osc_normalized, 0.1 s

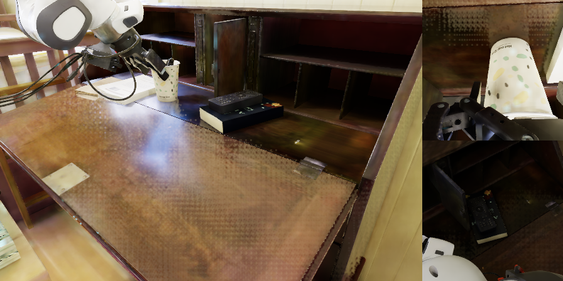R 546 -10 69, 63 -2 -78, 2 100 0, 84. Camera 62 -665 281, 65 60 -47, 67 -74 -1

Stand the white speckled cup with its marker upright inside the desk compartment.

[0.017, 0.000, 0.000, 0.007, -0.005, 0.001, -1.00]
